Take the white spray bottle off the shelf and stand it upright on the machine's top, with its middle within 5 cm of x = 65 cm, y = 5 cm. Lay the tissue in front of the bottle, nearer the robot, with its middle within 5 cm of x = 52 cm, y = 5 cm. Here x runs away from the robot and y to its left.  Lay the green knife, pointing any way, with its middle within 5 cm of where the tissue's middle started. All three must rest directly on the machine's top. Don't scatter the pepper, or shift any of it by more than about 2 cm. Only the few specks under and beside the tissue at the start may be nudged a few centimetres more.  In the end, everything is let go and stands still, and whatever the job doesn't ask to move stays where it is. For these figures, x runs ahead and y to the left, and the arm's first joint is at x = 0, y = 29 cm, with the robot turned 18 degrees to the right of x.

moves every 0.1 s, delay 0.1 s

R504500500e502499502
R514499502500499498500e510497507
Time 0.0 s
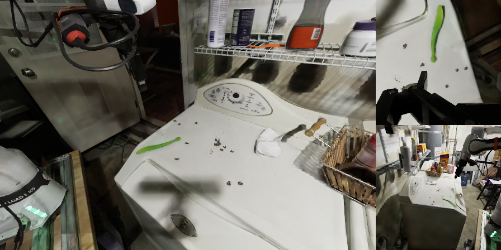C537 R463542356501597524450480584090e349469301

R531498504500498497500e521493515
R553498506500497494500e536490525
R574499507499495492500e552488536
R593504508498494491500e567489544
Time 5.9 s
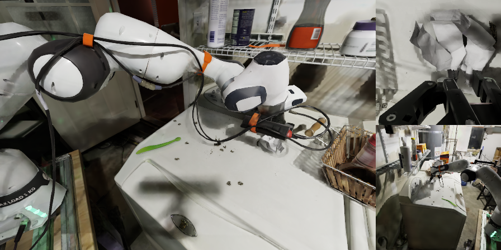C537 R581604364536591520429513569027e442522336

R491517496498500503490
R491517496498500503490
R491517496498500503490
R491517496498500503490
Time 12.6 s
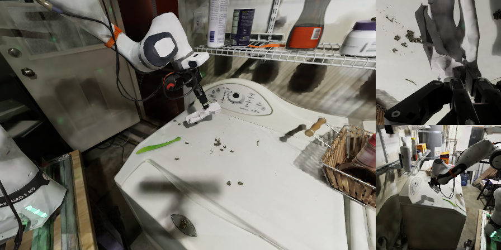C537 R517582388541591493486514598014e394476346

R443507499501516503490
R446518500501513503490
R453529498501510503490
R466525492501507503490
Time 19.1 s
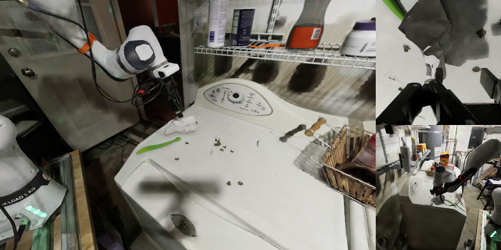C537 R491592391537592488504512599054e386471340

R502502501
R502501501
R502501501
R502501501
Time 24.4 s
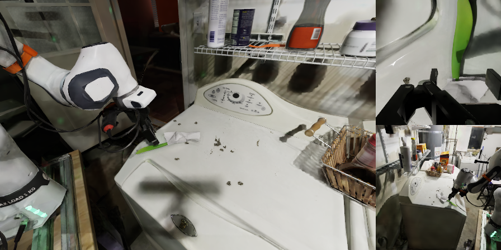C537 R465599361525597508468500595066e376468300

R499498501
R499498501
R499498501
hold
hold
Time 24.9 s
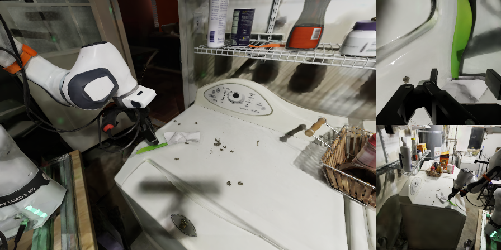C537 R465599362525596509467500594066e376468299

hold
hold
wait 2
R507490504499506501500
R515480508499511501500
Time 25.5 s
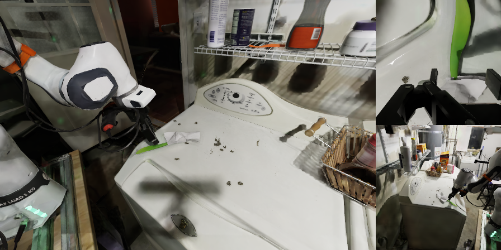C537 R465599362525596509467499594066e375469299

R526474515499518501509
R532474520499520501509
R532480521499519502507
R530489520498517502514
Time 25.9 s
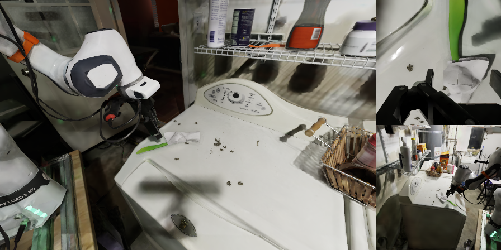C537 R471592364525597507480498598076e375468300

R527497519497515502514
R524502517496513501512
R520503517496511501500
R517504515497509501500
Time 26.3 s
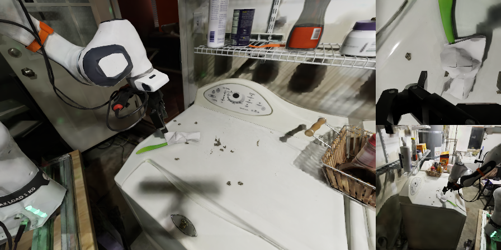C537 R477589366525597504491498600090e378468305

R515503515497508501500
R514503514497508501500
R513502514497508501500
R513502515498508501500
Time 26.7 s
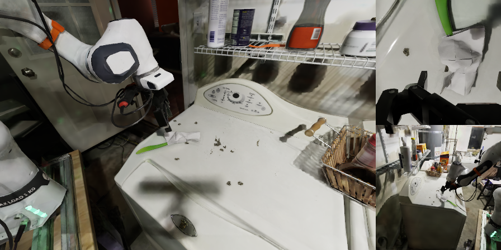C537 R481589368524597502496499600090e380467310

R510503514498507501500
R507503512498505501500
R505504511498504501500
R503503511498504501500
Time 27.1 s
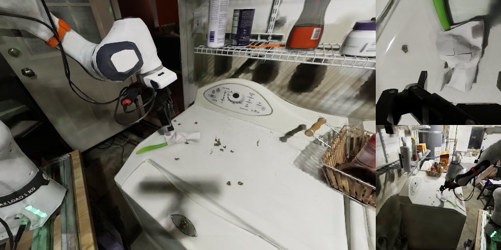C537 R483588368524597501499499600090e381467313

R503503511498504500500
R502503511498504500500
R502503510498503500500
R502503507
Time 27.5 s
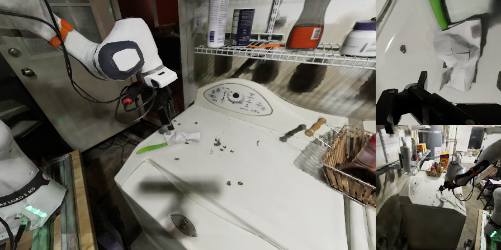C537 R483588369524597500501500600090e382467315

R502502503
hold
hold
R499499498
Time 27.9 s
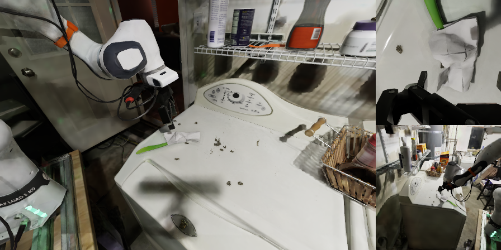C537 R484590371524597498503502600090e383467318

R499498499
R499498499
R499498499
R499499498
R498499498
R498499498
R498499499
R498499499
R498500499
R498500499
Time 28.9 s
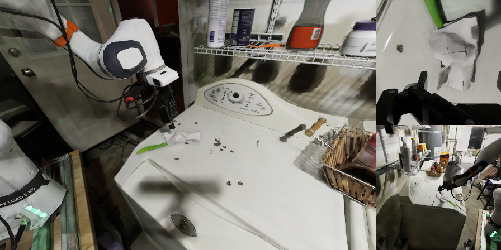C537 R484589371524597498503501600090e383467318

R498501499
R498501499
hold
hold
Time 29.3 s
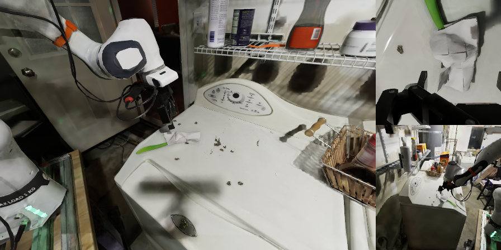C537 R484589371524597498503501600090e383467318

hold
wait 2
R515505501500498500500
R530509502501497500500
R531510503
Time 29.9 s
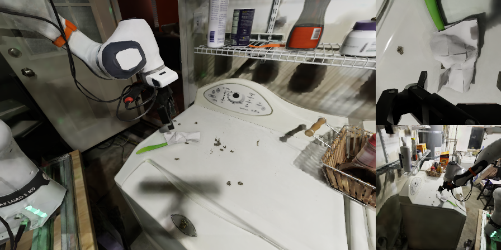C537 R484589371523597499502500600090e383467318

R543515503499498498500
R549520505498497497500
R547520505497497497500
R542527503496498497500
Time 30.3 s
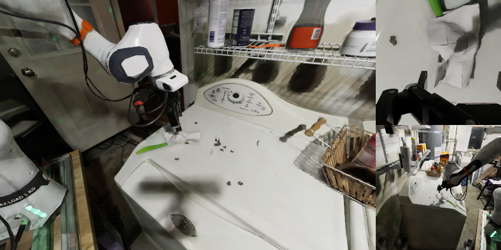C537 R491592371521598504500496600090e386469326

R536533504496499497500
R528538505497500497500
R523538504497500497500
R519532503497500497500
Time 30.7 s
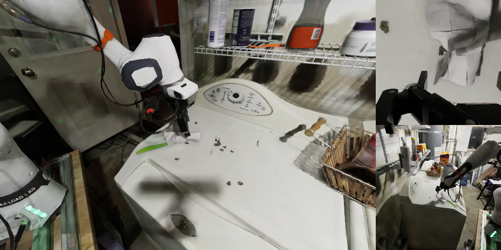C537 R497600371522598503499497600090e391472338

R517528503498500498500
R515523503
R514518503
R513512503
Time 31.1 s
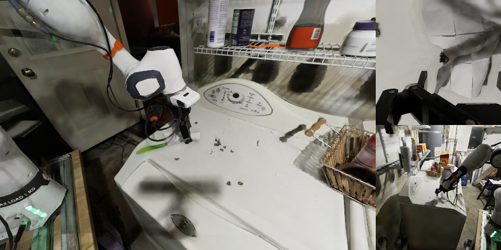C537 R499607371522598502499499600090e395475344

R512508504
R511506504
R511505504
R511506503499499498460
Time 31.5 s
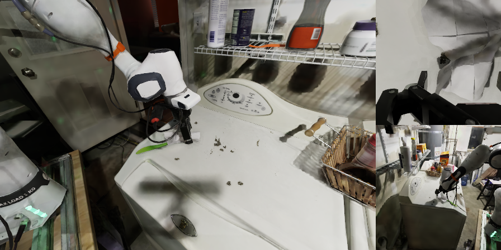C537 R499608371522597501499499600090e396476345

R509506503499499498460
R507505502499500498460
R504503501499500499460
R501501500499500500469
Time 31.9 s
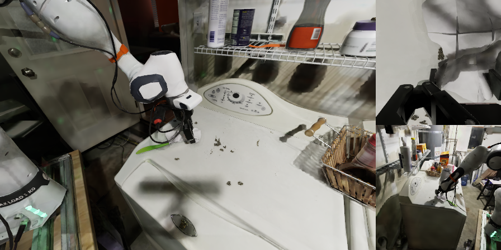C537 R502609372524597501498499600063e397477347

R499501499500500500478
R497502497500501501488
R496503497
R494504496
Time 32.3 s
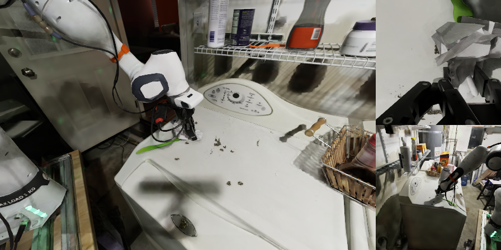C537 R503608373525597501498499600037e397478347

R494504496
R494504496
R494504496
R494504496
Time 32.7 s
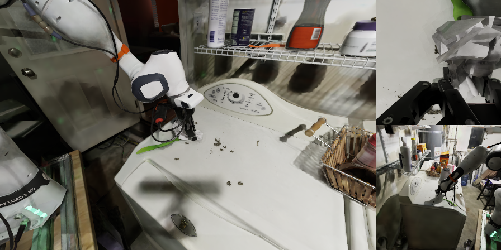C537 R503608373525597501498499600037e397478347

R494504496
R494504496
R494500496
R494496496
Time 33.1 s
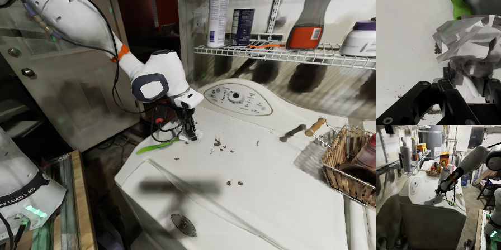C537 R503608373525597501498499600037e397478347

R494491496
R494486496
R492487497
R490490499
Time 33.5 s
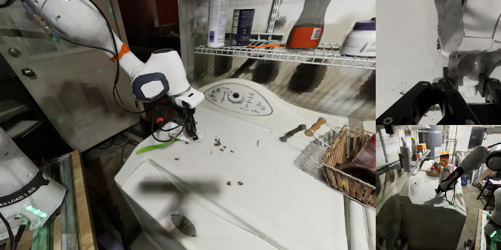C537 R505607372526597501499499600037e397478347

R489492500
R489492500
R490492500
R490492499
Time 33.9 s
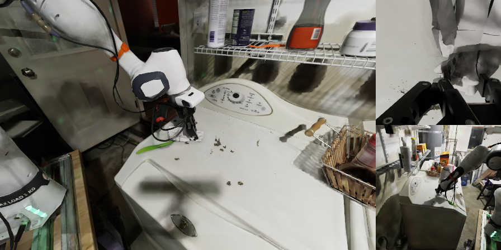C537 R504607372526597501498499600037e397477347

R491493500
R493495500
R494497499
R496499499
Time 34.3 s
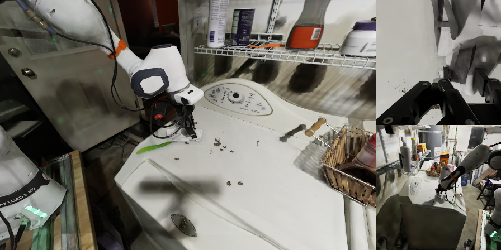C537 R503605372524597500498500600037e396476346

R497501499
hold
hold
hold
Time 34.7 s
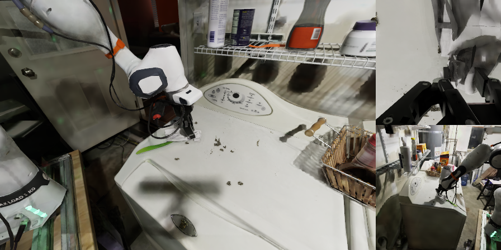C537 R501605372523597501499499600037e395476345

R502500501
R502500501
R502500500
R502500500
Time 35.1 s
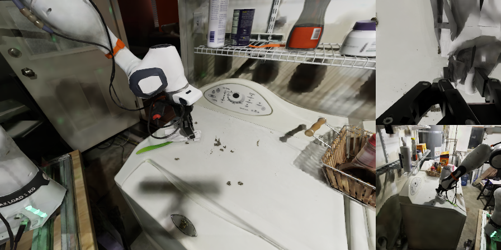C537 R501605372523597501499499600037e395476345

R503500500
R503500500
R502500500
hold
hold
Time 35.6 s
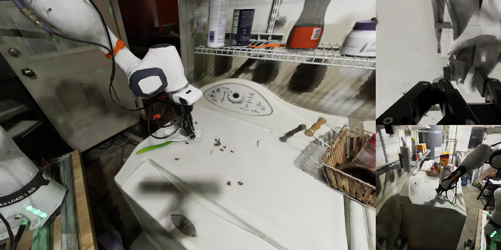C537 R502605372524597501499499600037e395476345

hold
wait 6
R504498509
R507496519
R510497528
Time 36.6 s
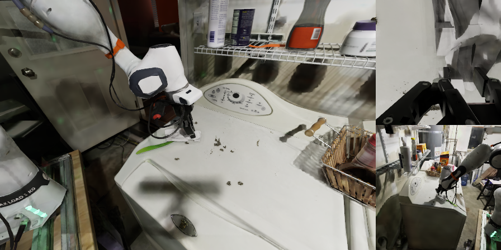C537 R502604373524597501499499600037e395476345

R510500532
R509504530
R507505520
R506508516
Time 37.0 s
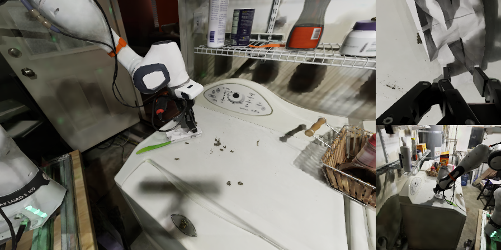C537 R504603380526597502498499600037e396477347

R504510513
R503511513
R502510512
R502511510
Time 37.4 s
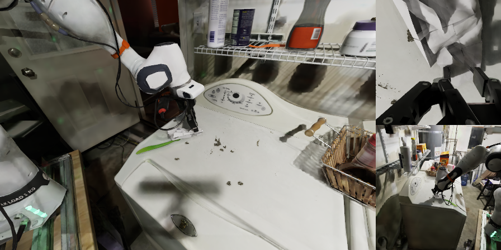C537 R505605382526597501498500600037e397479350

R502512508
R502513507
R502512506
R502510506
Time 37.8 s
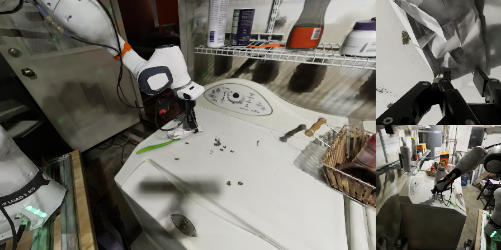C537 R505607383526597500498500600037e397480352

R502509505
R502508505
R502508505
R502508504500499502540
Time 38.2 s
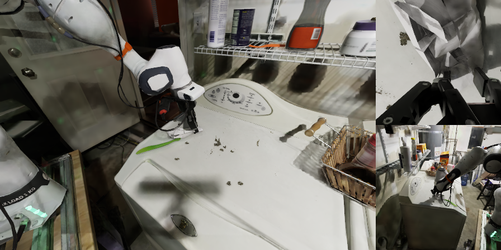C537 R506607384525597501499499600037e398480352

R501507503499499501540
R499507501499498501540
R499505499499499501538
R500502499499499501529
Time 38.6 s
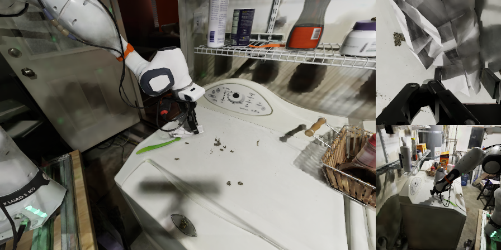C537 R506609385525597500499500600062e399481354

R500499500500499501520
R501496501501499500511
R500495501
R499495501
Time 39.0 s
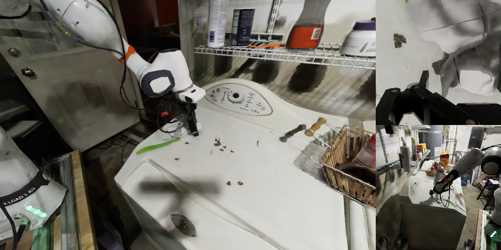C537 R506610385525597500499500600086e399482355

R498496501
R497497501
R497497500
R497497500
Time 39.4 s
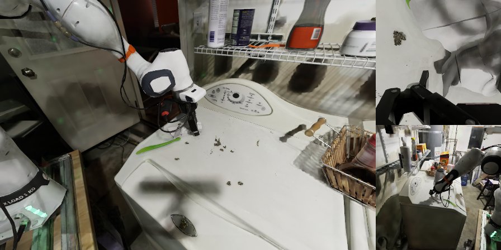C537 R507610385525597500498500600086e399482354

R497498500
R497499499
R497500499
R498501498
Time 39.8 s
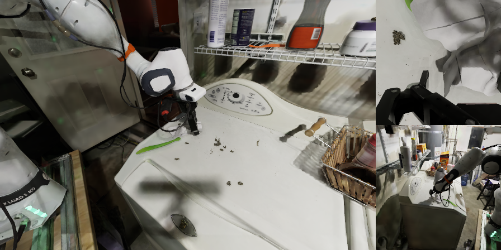C537 R507609385525597501498500600086e399482354

R498501498
R498501499
hold
hold
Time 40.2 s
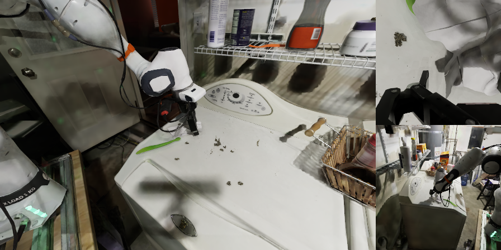C537 R506609385524597501498500600086e399482354

hold
hold
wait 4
R500484500
R499467500
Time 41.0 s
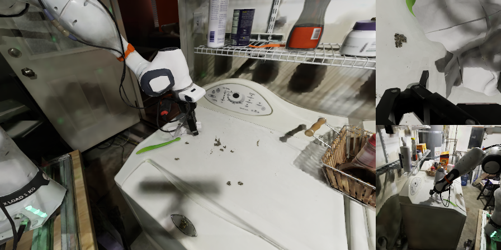C537 R506609385524597501498499600086e399481354

R490450495499498500500
R481438490499498501500
R467451484500496501500
R456469478500494501500
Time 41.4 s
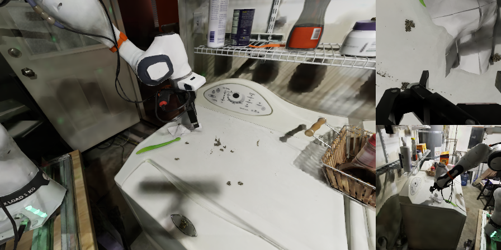C537 R505596384525597501494500600086e394476346

R449487474500492501500
R459497480501494501500
R460499482502494500500
R462498482502493499500
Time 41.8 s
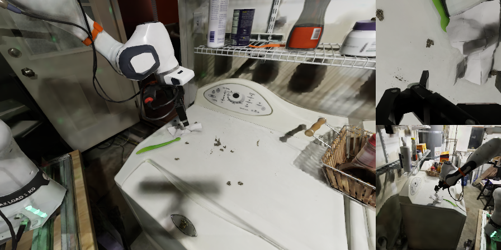C537 R494591377524597502485501599086e387470331

R459498479501492499500
R468497485502494499500
R468497483503494499500
R467499480503493498500
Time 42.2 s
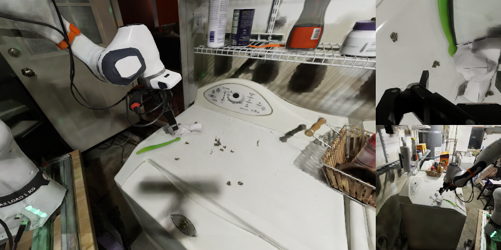C537 R483592372523597504475502597086e383467318

R465501477502493498500
R471500482503495498500
R476503486503498498480
R482506489502500498480
